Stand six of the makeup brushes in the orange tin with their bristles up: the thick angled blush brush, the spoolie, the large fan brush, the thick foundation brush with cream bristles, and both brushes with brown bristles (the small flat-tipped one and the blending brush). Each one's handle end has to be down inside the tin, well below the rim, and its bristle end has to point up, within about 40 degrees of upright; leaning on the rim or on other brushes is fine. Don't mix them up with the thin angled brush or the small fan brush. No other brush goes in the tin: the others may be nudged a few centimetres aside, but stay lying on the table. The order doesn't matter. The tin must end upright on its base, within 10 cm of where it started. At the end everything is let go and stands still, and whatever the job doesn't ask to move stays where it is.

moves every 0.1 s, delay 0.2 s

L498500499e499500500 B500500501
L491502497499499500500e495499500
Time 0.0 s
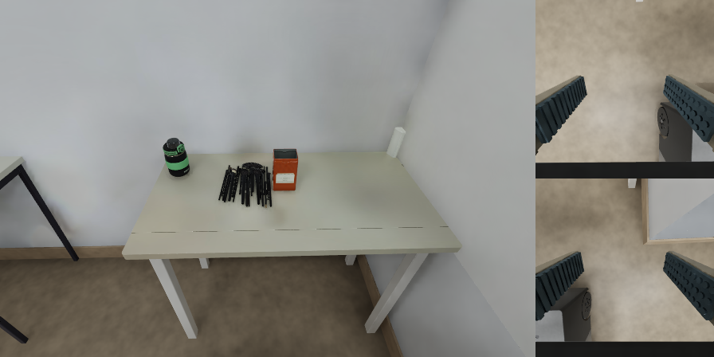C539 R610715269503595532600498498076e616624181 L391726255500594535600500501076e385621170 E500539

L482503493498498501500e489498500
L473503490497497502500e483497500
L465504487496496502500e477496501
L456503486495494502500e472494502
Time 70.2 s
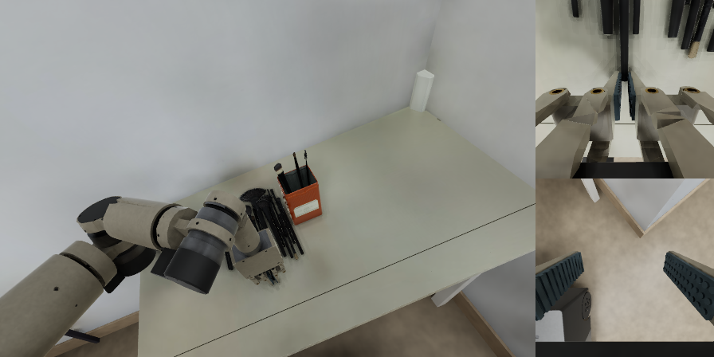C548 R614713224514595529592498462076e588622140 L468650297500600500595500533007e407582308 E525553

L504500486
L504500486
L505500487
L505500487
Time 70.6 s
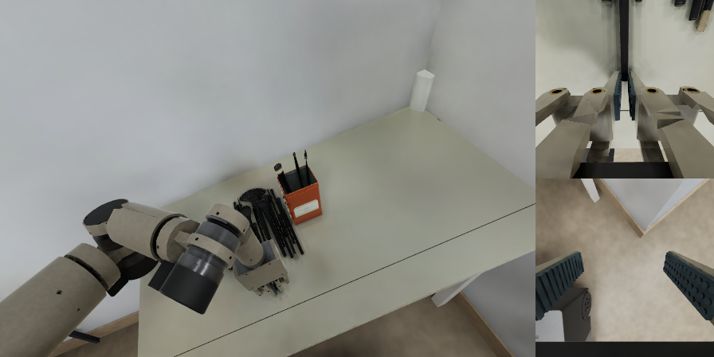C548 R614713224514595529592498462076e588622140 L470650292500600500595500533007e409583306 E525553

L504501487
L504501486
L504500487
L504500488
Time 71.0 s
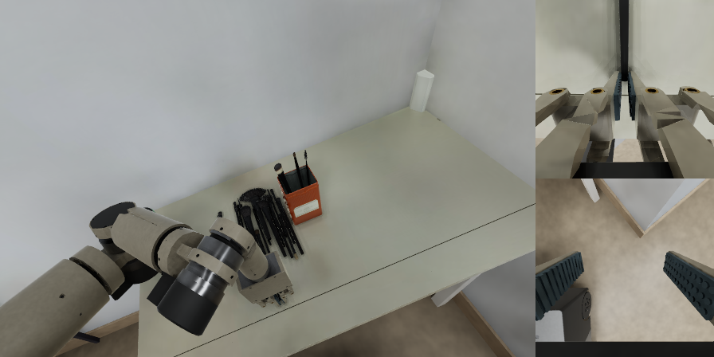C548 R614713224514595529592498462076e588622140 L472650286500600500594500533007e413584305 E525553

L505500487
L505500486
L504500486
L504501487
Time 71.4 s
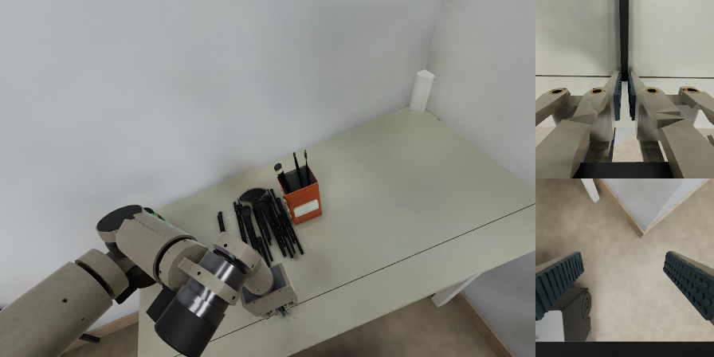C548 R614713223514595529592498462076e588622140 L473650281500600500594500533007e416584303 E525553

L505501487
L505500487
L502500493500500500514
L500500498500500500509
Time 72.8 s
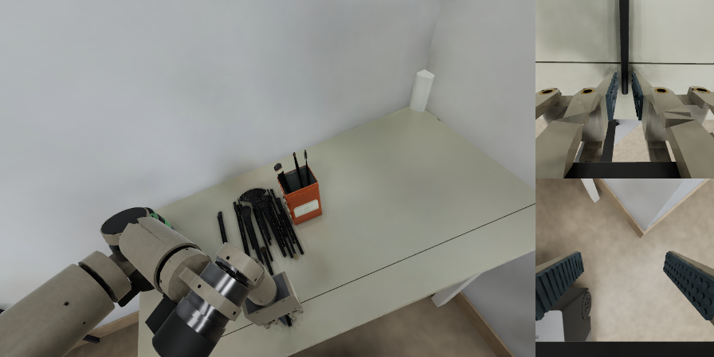C548 R614713223514595529592498462076e588622140 L474650278500600500595500532015e417585302 E525553

L495500513
L496500513
L496500513
L495500513
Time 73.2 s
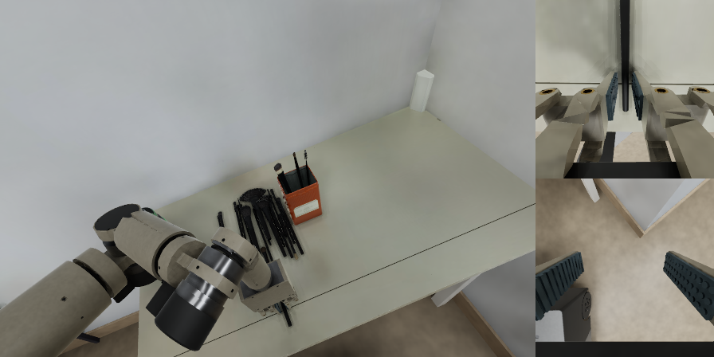C548 R614713223514595529592498462076e588622140 L472650284500600500595500532015e414584304 E525553

L495500513
L495500513
L495500514
L496500514
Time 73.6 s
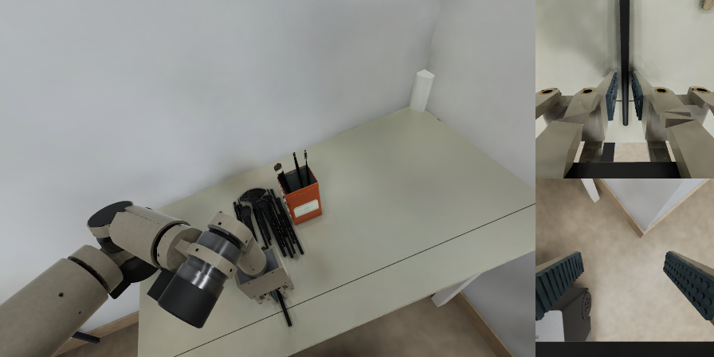C548 R614713223514595529592498462076e588622140 L470650289500600500595500532015e410583306 E525553

L496500513
L495500512
L495500513
L495500513
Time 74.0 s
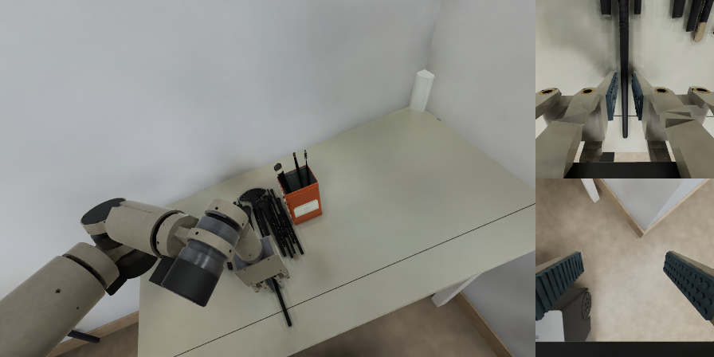C548 R614713223514595529592498462076e588622140 L468650295500600500595500532015e407582307 E525553

L495500513
L496500514
L496500514
L495500513
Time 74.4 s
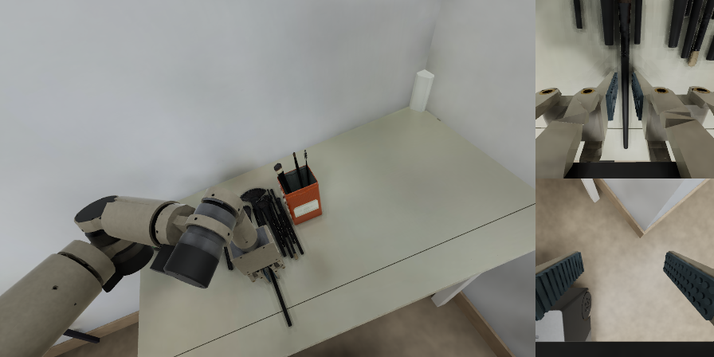C548 R614713224514595529592498462076e588622140 L466650301500600500595500532015e404581309 E525553

L495500511
L497500507
L499500502500500500484
L500500500499500500484
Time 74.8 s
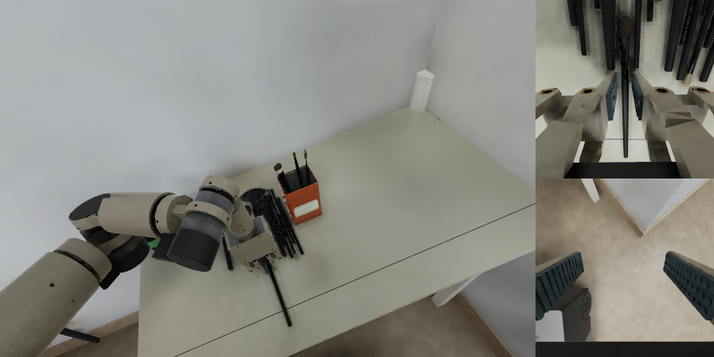C548 R614713224514595529592498462076e588622140 L465650306500600500595500532015e402581309 E525553

L500494500499500500492
L500488501500500500493
L500487501501500500493
L500487500
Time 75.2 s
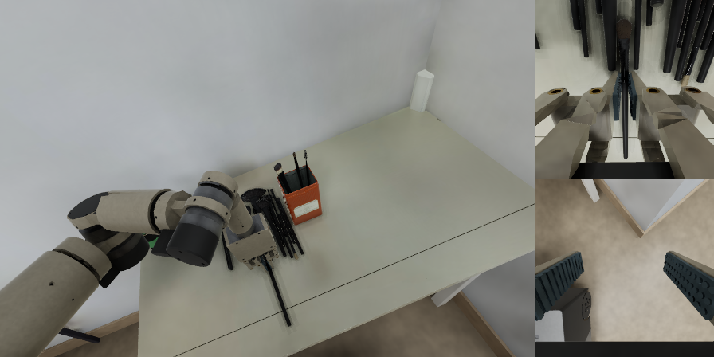C548 R614713224514595529592498462076e588622140 L465648306500600499595500532008e402580310 E525553

L501486500
L501486500
L500486500
L500490500
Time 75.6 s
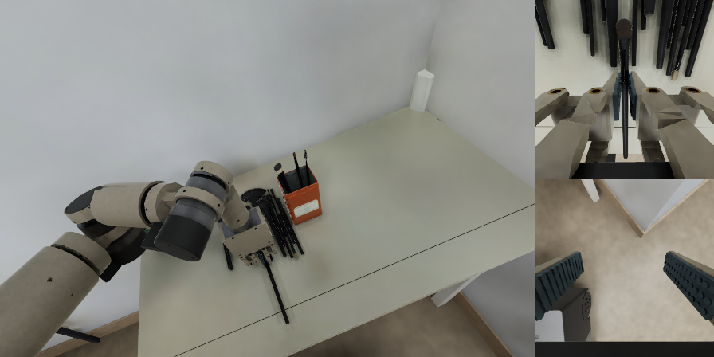C548 R614713224514595529592498462076e588622140 L465642306500600500595500532008e403577311 E525553

L500496500
hold
hold
hold
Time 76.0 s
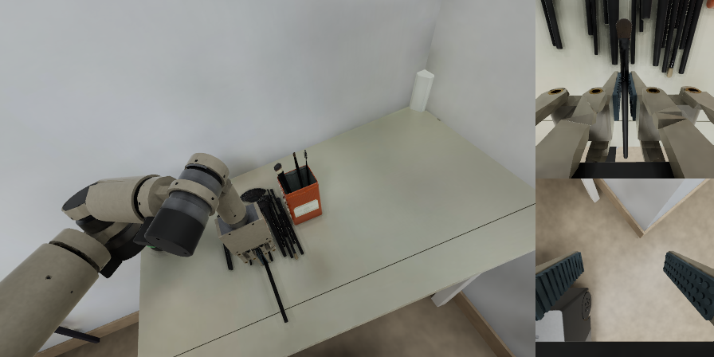C548 R614713223514595529592498462076e588622140 L465639306500600500595500532008e405574312 E525553

L502497505503501501493e505495501
L506487518512503505493e520481501
L510472534525506510493e539462500
L516453548537508513493e551447494
L520430557547508514493e557438484
L524408556552507512493e556435473
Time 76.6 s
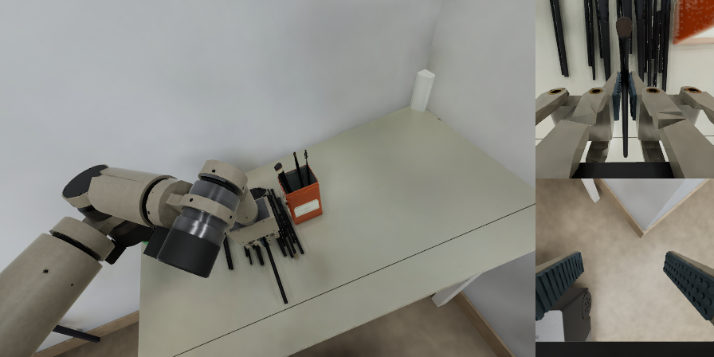C549 R614713223514595529592498462076e588622140 L468630317490596528596502527008e415563310 E525553

L526395546553506509493e549440465
L524394530549505506493e540450462
L520411514539504503493e528464466
L513445504524502501493e517480478
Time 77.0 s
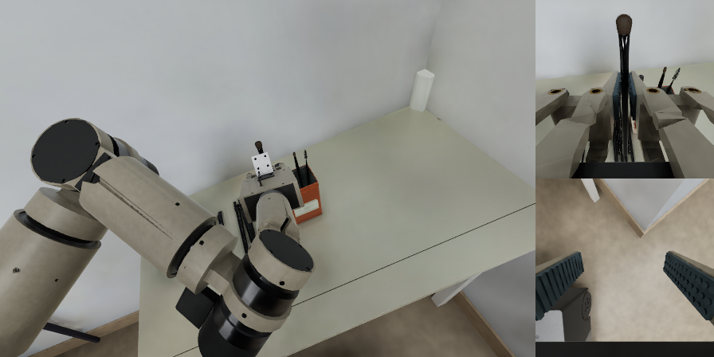C549 R614713223514595529592498462076e588622140 L477590338483547587598500519008e436539300 E525553

L505479500509501501493e506493491
L501496500
hold
hold
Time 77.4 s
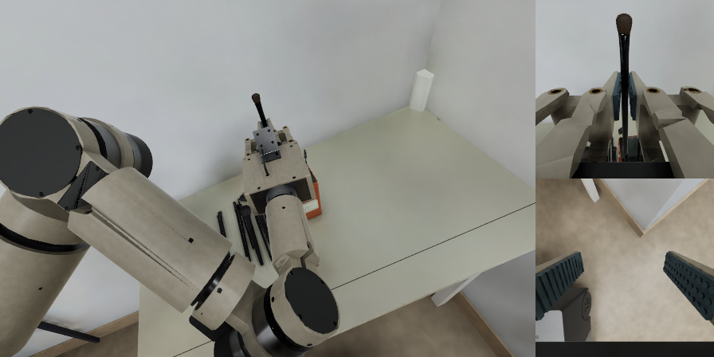C549 R613714223514595529592498461076e586623139 L481572340485519597599497516008e442531291 E525553

hold
L503504503
L506508506
L507510506
L507510506
L506510506e503515502
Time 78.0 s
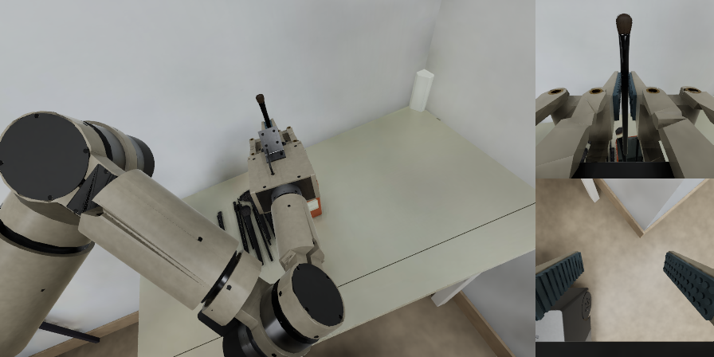C549 R613714223514595529592498461076e586623139 L482574342485519597599497516008e443533291 E525553

L506510506e502516502
L507512506
L504507504
L502507502
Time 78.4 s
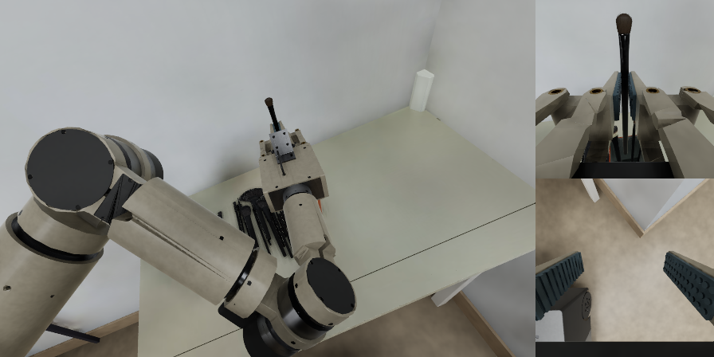C549 R613714223514595529592498461076e586623139 L485579344485519597599497516007e444538291 E525553

L503511502
L502509501e500514502
L500510500e499516503
L500514500
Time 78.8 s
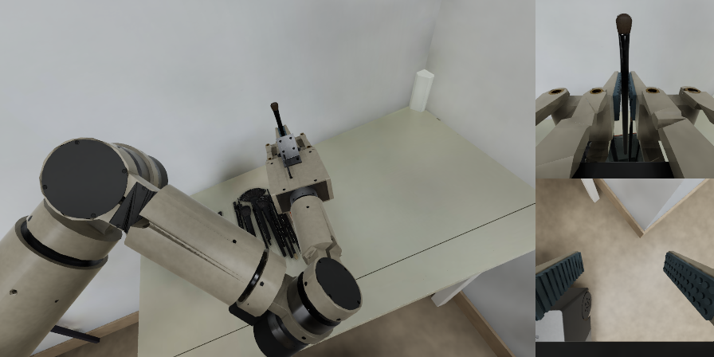C549 R613714223514595529592498461076e586623139 L487582345485519597599497516007e445541290 E525553

L500514499
L500514499
L500514499
L500514499e500517501
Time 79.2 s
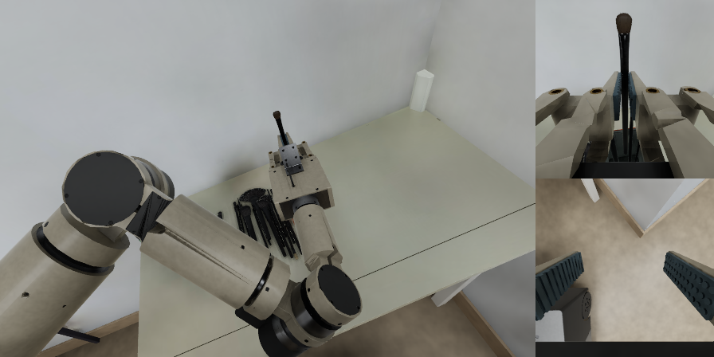C549 R613714223514595529592498461076e586623139 L487588345485519597599497516007e445547291 E525553

L500514500e499519501
L500515500
L500514499
L500514499
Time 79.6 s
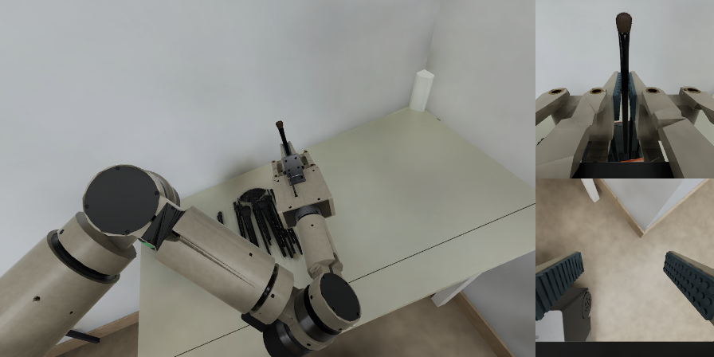C549 R613714223514595529592498461076e586623139 L487593345485519597599497516007e445552291 E525553

L500514499
L500514499e499517499
L500514499e498519499
L500516499
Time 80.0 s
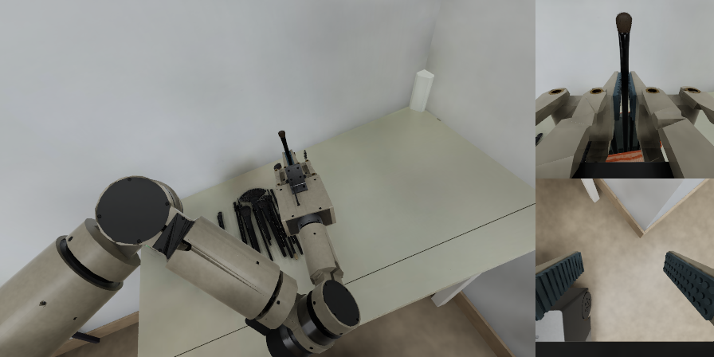C549 R613714223514595529592498461076e586623139 L487599345485519597599497515007e446557290 E525553

L500515500
L500514499
L500514499
L500514499
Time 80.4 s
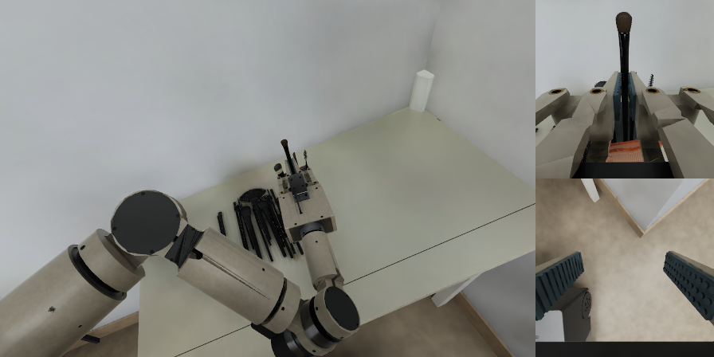C549 R613714223514595529592498461076e586623139 L487606345485519597599497516007e446563289 E525553

L500514499e498517497
L500513499e497518497
L499513499
L500510500
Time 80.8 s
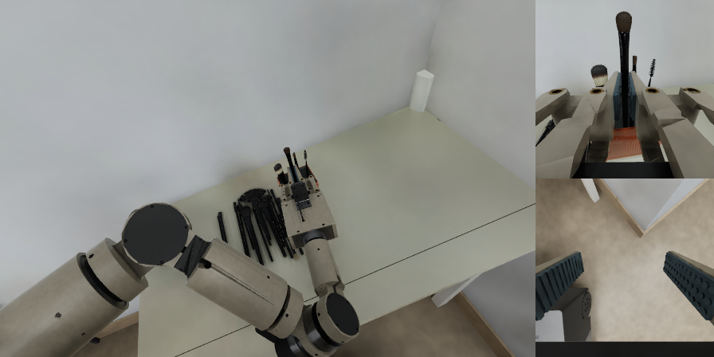C549 R613714223514595529592498461076e586623139 L487611345485519597599497515007e446568288 E525553

L500505500500500500515
L500501499500500500515
L500500500500500499513
hold
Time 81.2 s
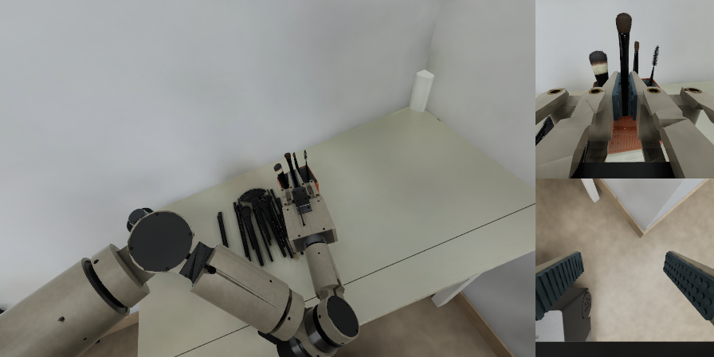C549 R613714223514595529592498461076e586623139 L487614345485519597599498516013e445571287 E525553

hold
hold
hold
L501498494
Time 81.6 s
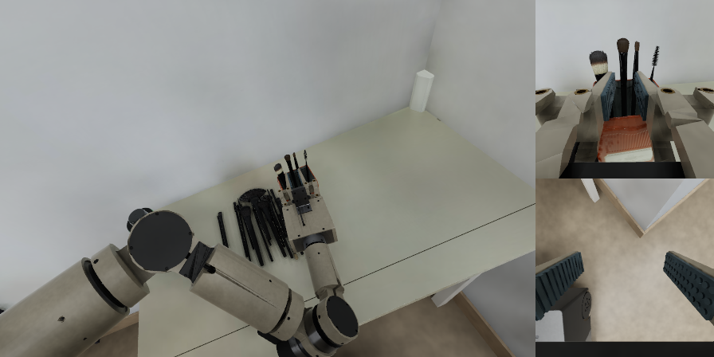C549 R613714223514595529592498461076e586623139 L487614345485519597599497516021e446571287 E525553

L501496489
L502495487
L500493488498500500500e498503501
L497491490497500499500e494502505
L494492492496499499500
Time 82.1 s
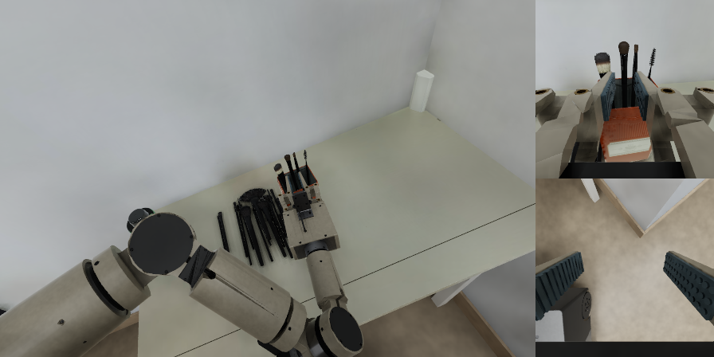C549 R613714223514595529592498461076e586623139 L487612340485520597599497516021e446570286 E525553

L494491493495499499500
L494490494495500499500
L494490494496500499500
L493490494496500499500
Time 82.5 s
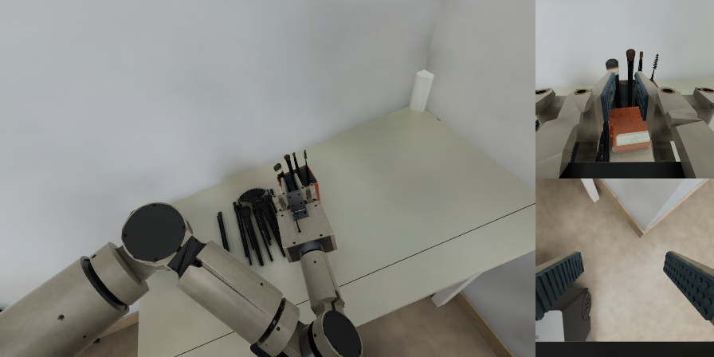C549 R613714223514595529592498461076e586623139 L485609336485526595599497517021e444569289 E525553

L493490494496500499500
L494490494496499499500
L494491494496499499500
L497494496
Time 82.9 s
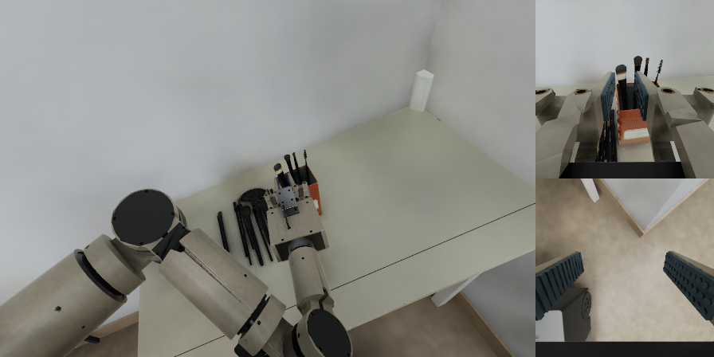C549 R613714223514595529592498461076e586623139 L482604334485532593598496517021e442566293 E525553

L499498499
hold
hold
hold
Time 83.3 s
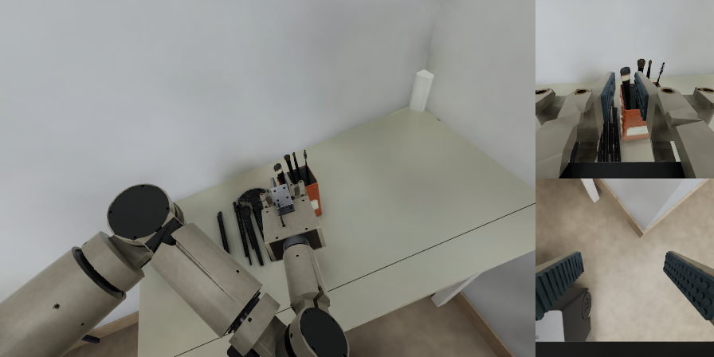C549 R613714223514595529592498461076e586623139 L481602332484535592598496518021e441565294 E525553

hold
L496495499
L492491497
L491490497
L491490498
L491490498e497487505
L495495499e499489503
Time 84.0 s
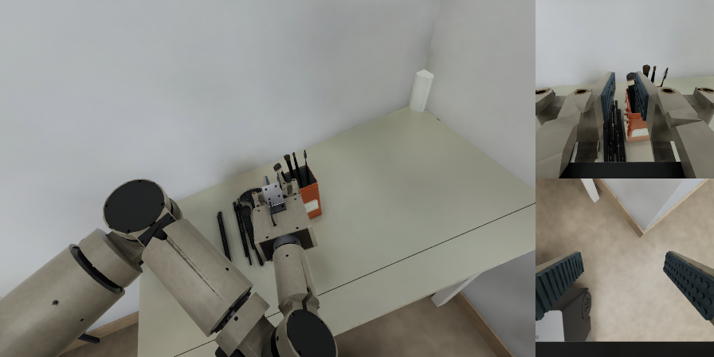C549 R613714223514595529592498461076e586623139 L478599331484535592598496518021e440563295 E525553

L500498500
hold
hold
hold
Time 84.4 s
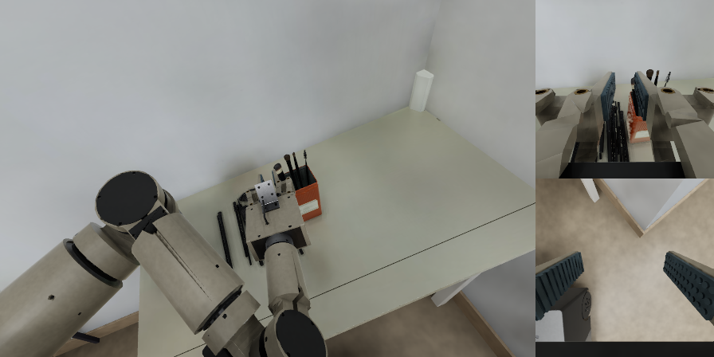C549 R613714223514595529592498461076e586623139 L476597331484535592598496518021e439561296 E525553

L498502502499500501500e499499501
L492510507496498505500e496498504
L484519514492496510500e493496507
L476527519487494513500e490494510
L468533521483492514500e486492512
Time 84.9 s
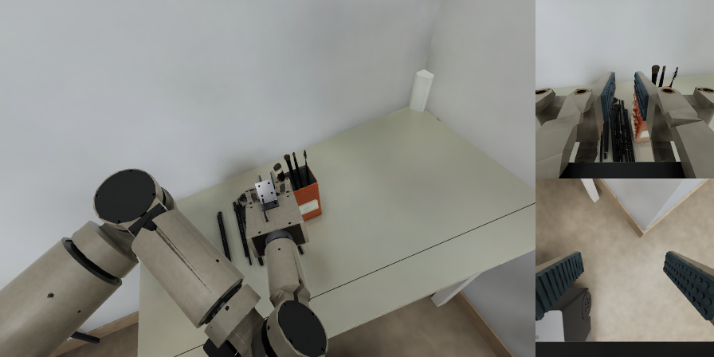C549 R613714223514595529592498461076e586623139 L474600333481538590598503520021e438560298 E525553

L461538520479491514500e484491514
L457541517475490512500e481489515
L457541513473489507500e479488515
L462540507472489502500e477488515
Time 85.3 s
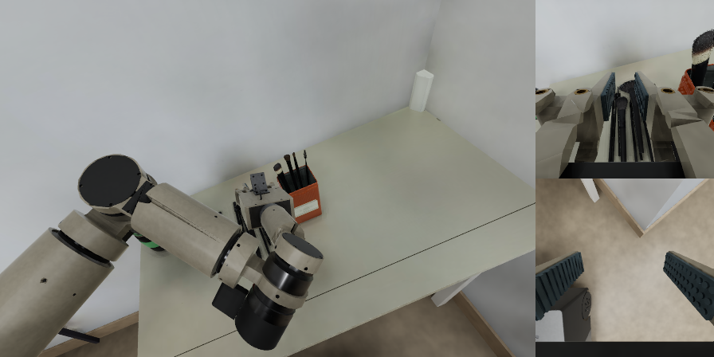C549 R613714223514595529592498461076e586623139 L459616341461557573592531526021e432557303 E525553

L470537503471489496500e477488514
L480532501473489490500e476487513
L491525502477490485500e476487511
L502517505481491482500e476488510
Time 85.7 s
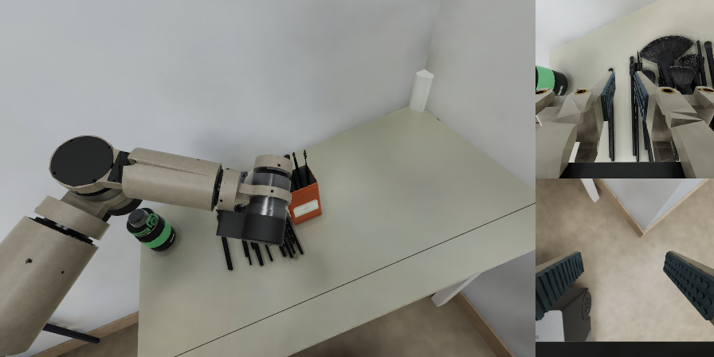C549 R613714223514595529592498461076e586623139 L445634343453581535588541523021e422551309 E525553

L511510511485492479500e478490508
L516503516490492478500e479490507
L516497520494493480500e482492505
L515494520497495484500e485494504
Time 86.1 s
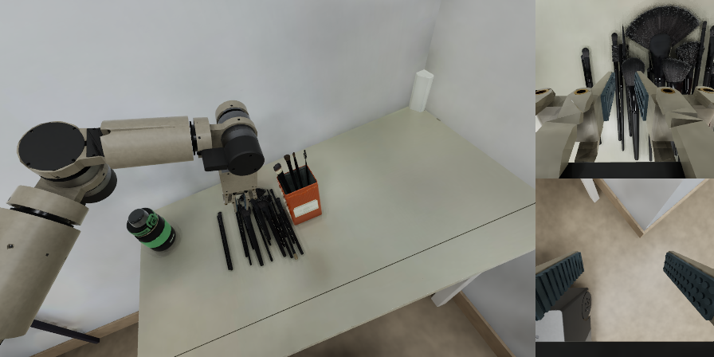C549 R613714223514595529592498461076e586623139 L447641346477597505594521525021e412547313 E525553

L512494517499496488500e489495502
L506496511500498493500e493496502
L501498504e496498501
hold
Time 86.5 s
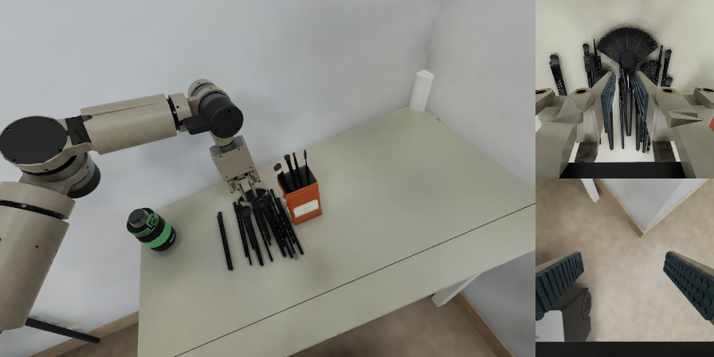C549 R613714223514595529592498461076e586623139 L453639353498600500595502531021e407544315 E525553

hold
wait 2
L500505502500499499509
L500511504500499499509
L499513504500500500506
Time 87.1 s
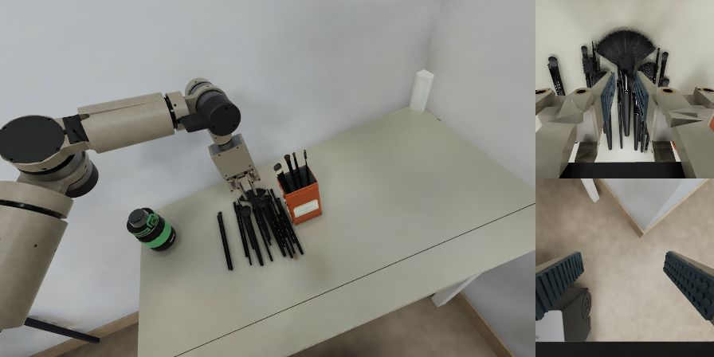C549 R613714223514595529592498461076e586623139 L454640354500600500595500531022e406544315 E525553

L499514504
L499514504
L500511503500499500500
L500507501
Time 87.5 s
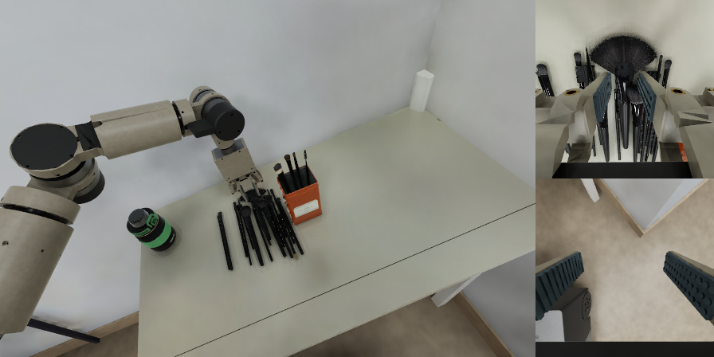C549 R613714223514595529592498461076e586623139 L453645356500600500595500532029e408548315 E525553

L500506500
L500505501
L500504501
L500505500
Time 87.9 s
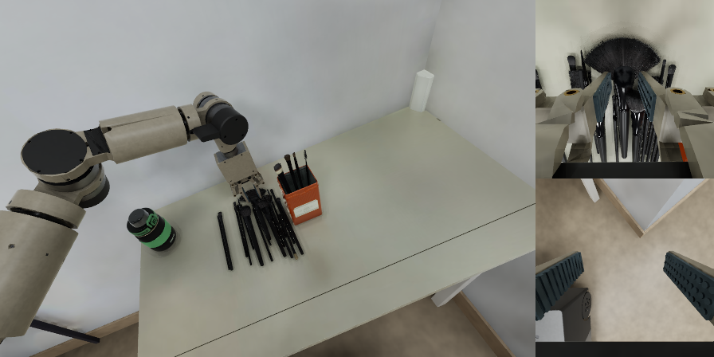C549 R613714223514595529592498461076e586623139 L453648357500600500595500533029e409551315 E525553

L500505499
L499504499
L499504500
L500503500500500500470
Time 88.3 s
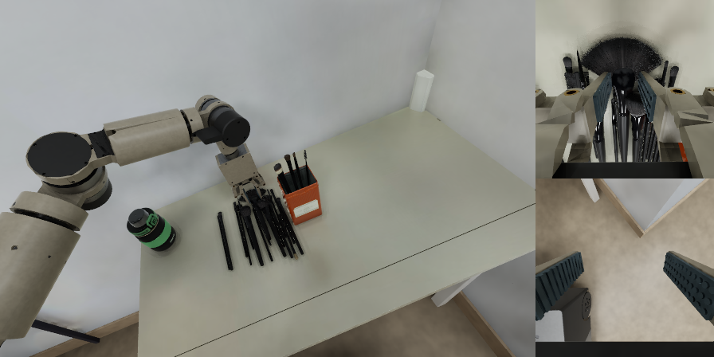C549 R613714223514595529592498461076e586623139 L453650357500600500595500532029e409552314 E525553

L500501500500500500470
L500500500500500500481
L500500500500500500482
L500500499500500500482
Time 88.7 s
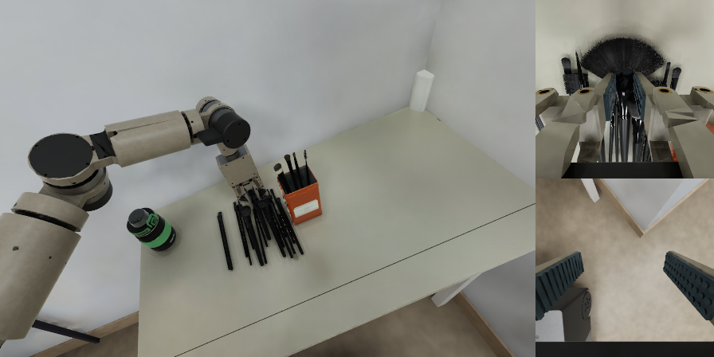C549 R613714223514595529592498461076e586623139 L453651357500600500595499533018e409553314 E525553

L500500499500500500482
L500494500
L500488500
L500486500
